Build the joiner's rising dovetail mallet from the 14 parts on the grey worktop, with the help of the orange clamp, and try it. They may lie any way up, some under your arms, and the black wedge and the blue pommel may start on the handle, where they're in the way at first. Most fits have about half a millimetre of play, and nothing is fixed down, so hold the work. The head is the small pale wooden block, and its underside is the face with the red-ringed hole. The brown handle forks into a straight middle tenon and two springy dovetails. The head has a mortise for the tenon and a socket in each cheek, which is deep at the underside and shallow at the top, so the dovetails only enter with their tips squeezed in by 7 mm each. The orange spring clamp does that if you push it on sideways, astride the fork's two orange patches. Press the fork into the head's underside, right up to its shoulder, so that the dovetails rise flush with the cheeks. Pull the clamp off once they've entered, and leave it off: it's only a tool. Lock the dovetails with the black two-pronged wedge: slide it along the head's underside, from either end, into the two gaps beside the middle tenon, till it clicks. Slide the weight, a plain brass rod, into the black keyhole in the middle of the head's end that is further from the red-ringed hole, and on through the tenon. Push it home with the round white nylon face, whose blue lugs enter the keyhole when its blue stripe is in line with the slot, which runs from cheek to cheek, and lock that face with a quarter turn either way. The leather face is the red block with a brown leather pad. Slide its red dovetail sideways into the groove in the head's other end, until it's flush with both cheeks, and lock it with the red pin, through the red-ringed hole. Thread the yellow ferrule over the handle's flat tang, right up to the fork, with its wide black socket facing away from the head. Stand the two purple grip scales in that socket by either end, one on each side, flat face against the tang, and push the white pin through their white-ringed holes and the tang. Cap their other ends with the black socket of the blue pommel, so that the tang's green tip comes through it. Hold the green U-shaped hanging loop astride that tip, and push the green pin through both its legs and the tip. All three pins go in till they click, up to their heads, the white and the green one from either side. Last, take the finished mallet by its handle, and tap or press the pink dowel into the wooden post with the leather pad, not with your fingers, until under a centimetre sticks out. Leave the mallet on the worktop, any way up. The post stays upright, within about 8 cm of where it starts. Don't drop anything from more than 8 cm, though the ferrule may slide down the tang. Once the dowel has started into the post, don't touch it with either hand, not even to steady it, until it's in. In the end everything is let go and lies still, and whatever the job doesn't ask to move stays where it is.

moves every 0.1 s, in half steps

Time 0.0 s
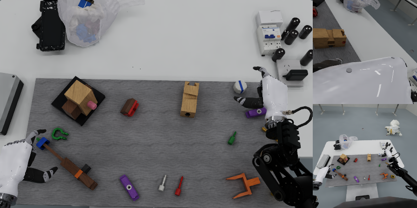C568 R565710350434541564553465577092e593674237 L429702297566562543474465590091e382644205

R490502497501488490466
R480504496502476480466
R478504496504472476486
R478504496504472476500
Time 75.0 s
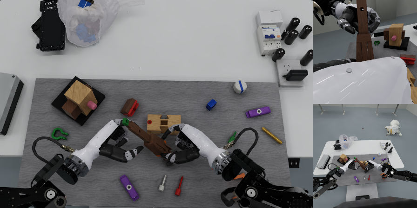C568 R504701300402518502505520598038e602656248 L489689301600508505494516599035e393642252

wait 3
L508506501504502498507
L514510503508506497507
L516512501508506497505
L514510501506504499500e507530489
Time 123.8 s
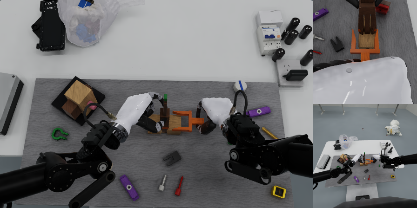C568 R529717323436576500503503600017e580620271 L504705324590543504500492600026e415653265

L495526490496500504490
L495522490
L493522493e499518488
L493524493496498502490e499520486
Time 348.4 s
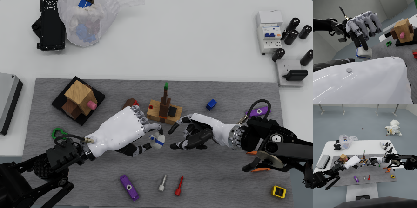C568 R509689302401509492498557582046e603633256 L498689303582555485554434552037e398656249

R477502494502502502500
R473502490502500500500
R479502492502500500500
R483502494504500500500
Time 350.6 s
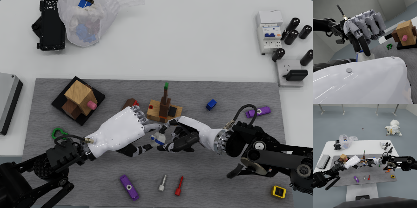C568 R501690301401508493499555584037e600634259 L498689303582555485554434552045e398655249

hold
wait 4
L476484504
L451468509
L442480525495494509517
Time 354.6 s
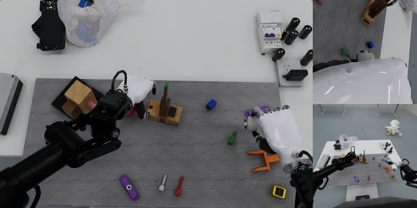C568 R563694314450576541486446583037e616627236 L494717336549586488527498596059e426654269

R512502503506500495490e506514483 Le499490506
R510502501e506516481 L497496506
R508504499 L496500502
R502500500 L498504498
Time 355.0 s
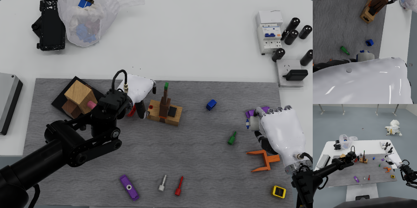C568 R564695314451576542485445582037e617629234 L494716337549586489527497596059e426653269

L500502496
hold
hold
hold
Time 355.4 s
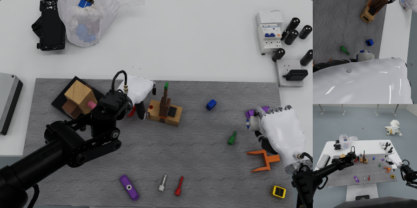C568 R564695314451576542485445582037e617629234 L494717337549586488527498596059e426653269

hold
L504516500
L506528499
L512532495
L511526493
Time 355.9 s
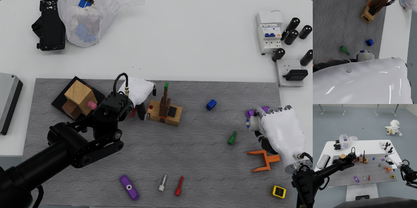C568 R564695314451576542485445582037e617629234 L494721337549587489527497596059e428655269

L509520493
L509518493
L508516495
L508514495
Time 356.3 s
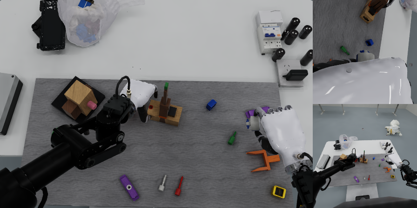C568 R564695314451576542485445582037e617629234 L495724337549587489527497596059e430656268

L508512495
L508514495
L508512495
L506508495498500500460
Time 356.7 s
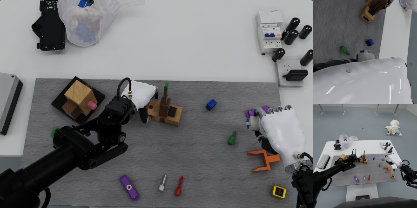C568 R564695314451576542485445582037e617629234 L496726337549587489526497596054e432657268

L504504496500500500460
L504502496500500500460
L504502496500500500460
L504502496498500500460
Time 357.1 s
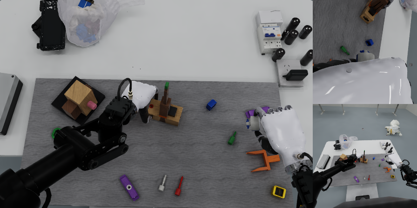C568 R564695314451576542485445582037e617630235 L496726337549587489526497596050e432657268

L502502496
L504502496
L502502498
L502502498
L502502498
L502502498
L502502498
L502502496
L502502496
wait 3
R485524507497500508490 L502498496
R469548515496500516490 L503494492500496500490
R457562518496500520490 L503492492
R469544511497500514490e489554509 L500492498
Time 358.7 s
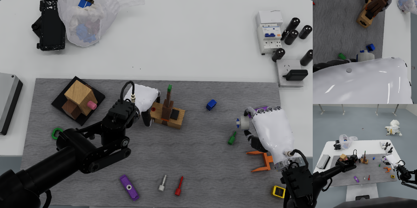C568 R559703317443572541491445583037e614637240 L498726334549587488525499597050e432657267

R469542511497500514490e486560501 L502492496502490500490
R465552515496504518490 L507492489502484500490
R455562516496506520490 L514492483502484498490
R467542511497504514490 L513494489502490498490
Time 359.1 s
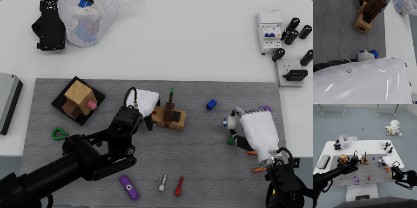C568 R552713320437566541500447584037e609650242 L499725331549587493516499599050e432659266

R467542511497504512490e476560496 L506498497
R459548518497506514490e465574493 L501500506
R453560512496508518490 L501502506
R467540509497506512490 L499502506
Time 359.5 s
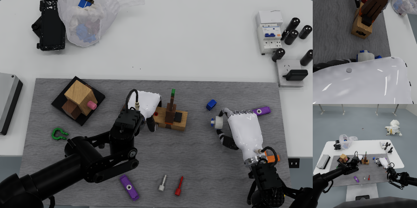C568 R545722323433560543508448585037e603662242 L500726331550587494516498599050e433660266

R471530509499504508490 L496502504e499490506
R471526511499504508490e469546487 L496502504e499490508
R469528507497502508490e470548479 L494500505
R478526504497504508490 L494500503
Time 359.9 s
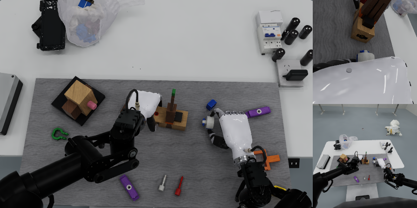C568 R540727325431557544513450586037e597669240 L500726331550586494515498599050e433659267

R486514503 L494500503
R484508501 L494502503
R484508503e482526480 L496502502
R484508503e481530474 L496500502
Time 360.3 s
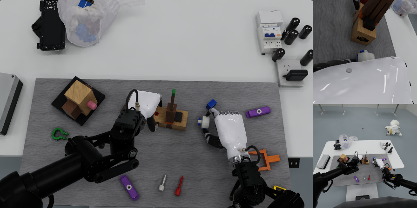C568 R537729326430556544514450585037e594673239 L500726331550586494515498599050e433659267

R490510499 L494500503
R488506499 L494500503
R488506501 L496500502
R488506501e482522480 L496500502
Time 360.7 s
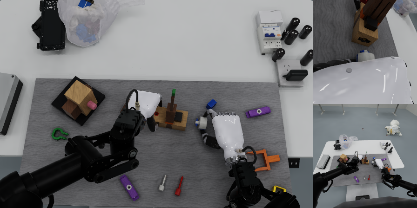C568 R535730326430556544514450586037e592676237 L500726331550586494516498599050e433658267

R488504501e479526474 L496500502
R496506498 L496500502e499490506
L496500502e499490506
L496500502
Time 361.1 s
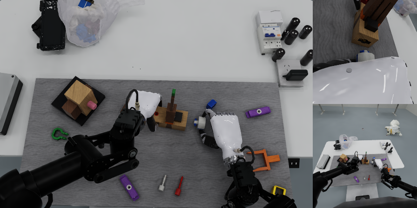C568 R535731326430556544515450586037e590678234 L500726331550586494516498599050e433657268

L496500502
hold
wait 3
R490502497500506502490
R479502494498512502490
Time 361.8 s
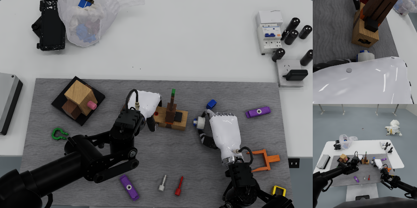C568 R534731326431556547518451585037e588679233 L500726331550586494515498599050e433658268

R472500497498506502490
R472500501e472522482
R478500504e472522479
R486502499
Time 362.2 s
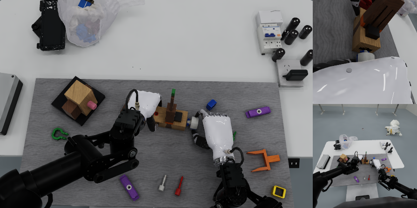C568 R529731326431556547519451585037e583683231 L500726331550586494515498599050e433657268

R486500501
R490500503
R486500503
R484500501e481510494
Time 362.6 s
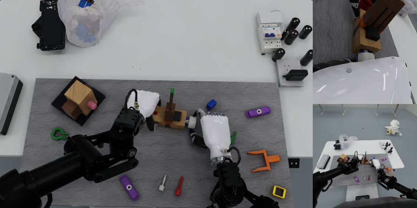C568 R527731327432556548519451585037e582684232 L499726331550587495515497599050e432657268

R484500501e483510492
R488500497 L504500498
R492502497 L506500497
R496502496 L504500498
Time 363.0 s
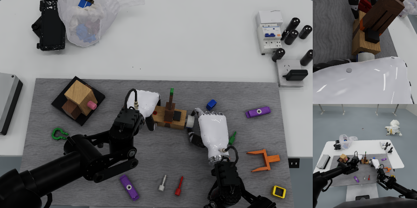C568 R526731327432555548520451585037e580685231 L499726331550587495515497599050e432657268

R496502496 L504500498
R496502496 L504500498
R496502496 L504500498
R498502496 L504500498
R498502496 L504500498
R498502498 L504500498
R498502498 L504500498
R498502498 L504500498
R498502498 L504500498
R498502498 L504500498
R504502498 L504500498
R510502495 L504500498
R510502497 L504500498
R512500499
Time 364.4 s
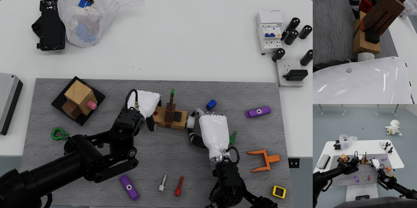C568 R526731326431555547519451585037e581684230 L499726331550587494515498599050e432657268

R518500498
R518500498
R514500501
R510500503 L496500504
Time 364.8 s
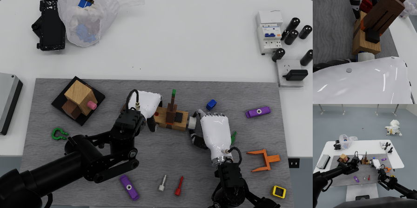C568 R527731326431555546518451585037e582684230 L500726330550586494516498599050e433657268

R510500503 L496500504
R510500503 L496500504
R508500503 L496500504
R504500504 L496500504
R502500504 L496500504
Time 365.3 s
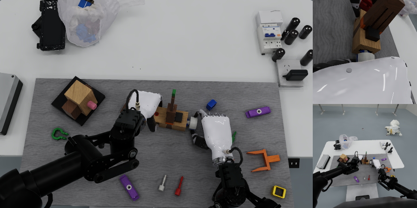C568 R528731326431556547519451585037e582684230 L500726331550586494516498599050e433657268

L496500504
L496500504
L496500504
L496500502
L496500502
L496500504
R500500498496502504490 L496500504
R498500496491502509490 L496500502
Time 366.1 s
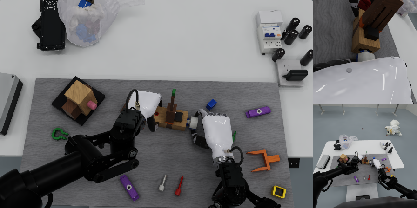C568 R528731326431555546521454586037e582684230 L500726331550586494516498599050e433657268

R492500497493502507490 L496500502
R488500501
R490500501
R486500499
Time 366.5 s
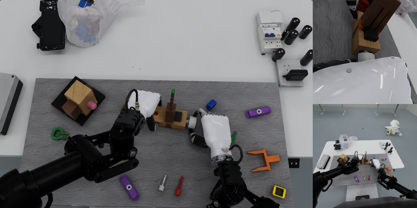C568 R527731326430554547523456587037e581684230 L500726331550587494515498599050e433657268

R484502499
R484502499
R488502497
R489502495 L504500498
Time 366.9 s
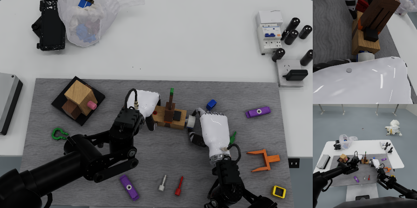C568 R527731327431555547524456586037e580685230 L499726331549587495515497599050e432657268

R489502495 L504500496
R491502495 L504500498
R491502495 L504500498
R491502495 L504500498
R492502497 L504500498
R492502497 L504500498
R491502495 L504500498
R491502495 L504500498
R491502495 L504500498
R492502497 L504500498
R492502497 L504500498
R498502496 L504500498
R504500496 L504500498
R504500496 L504500498
R510500497 L504500498
R514500499500502500490 L504500498
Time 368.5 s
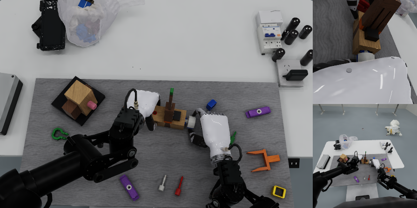C568 R527731326430555546522456587037e581684230 L499726331549587495515497599050e432657268

R514500499 L504500498
R510502499 L504500498
R508500501 L504500498
R508500501 L504500498
R508500501
R508500501
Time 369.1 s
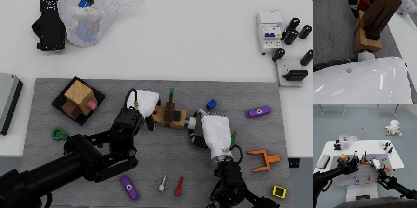C568 R528731326430555546523456587037e582684230 L499726331549587495515497599050e432657268

R506500503
R504500502
hold
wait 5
R496498500496498502490
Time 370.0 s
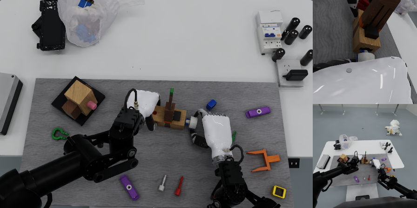C568 R528731326430555546523456587037e582684230 L499726331549587495515497599050e432657268

R490498503492496505490
R484498503494496505490
R482498504
R486500501
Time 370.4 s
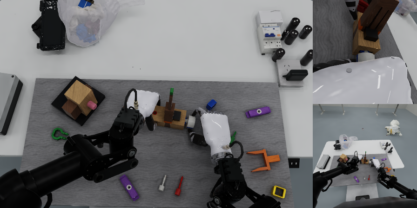C568 R527731327429555544523459588037e581684231 L499726331549587495515497599050e432657268

R486500501
R480498502
R482498500 L504500498
R484498498 L504500498
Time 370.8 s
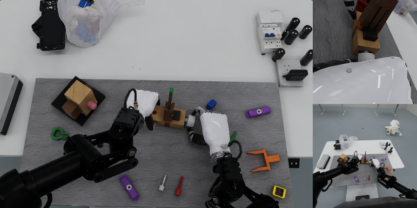C568 R526731327429555545524459588037e581684231 L499726332549587495514497599050e432657268

R484498498 L506500495
R484498498 L506500495
R484498498 L506500495
R484498498 L506500495
R484498498 L506500495
R484498498 L506500495
R484498498 L506500495
R484498498 L506500495
R484498498 L506500495
R484498498 L506500495
R484498496 L506500495
R484498496 L506500495
R486500499 L506500495
R488502501498498502490 L506500495
R488500499 L506500495
R488500497 L506500495
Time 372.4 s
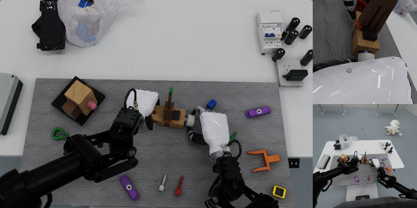C568 R526731328429555545524459588037e580684231 L498726332549587496514497599050e432657268

R488502497 L506500495
R490502497 L506500495
R488500497 L506500495
R488500497 L508500495
R490500497 L508500495
R490502497 L506500495
R488502497 L506500495
R488500497 L508500495
R488500497 L508500495
R490500497 L506500495
R490500497 L506500495
R488502497504498500490 L508500495
R488502497510498499490 L508500495
R490502497512498499490 L506500495
R489502495510498499490 L506500495
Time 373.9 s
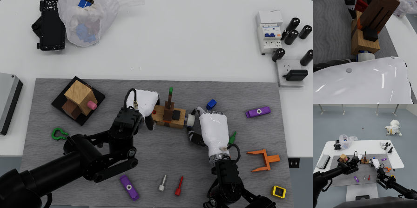C568 R526731328430553548524454585037e579685231 L498726332549587496514497599050e432657268

R489500495 L506500495
R490500497 L506500495
R492500499 L506500495
R492500499 L506500495
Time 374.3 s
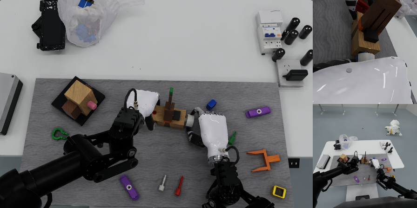C568 R525731328430552549524452584037e578685231 L499726332549587495514497599050e432657268

R492500499 L504500498
R494500499 L504500498
hold
hold
R498500498496500500490
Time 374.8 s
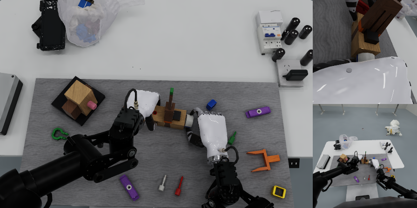C568 R525731327430552549524452585037e578685231 L499726331549587495515497599050e432657268

R500502498494502503490
R496500496 L506500497
R492500497 L508500495500502498490
R488498497 L510498495
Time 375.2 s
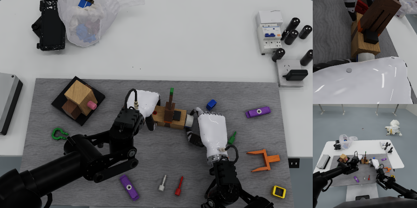C568 R525731327430552549525454585037e578685231 L499726331549587495515497599050e432657268

R484498498500498502490 L513498493
R480498496 L515498493
R478496496500494502490 L517498490500504496490
R478496496500494502490 L517498490500504496490
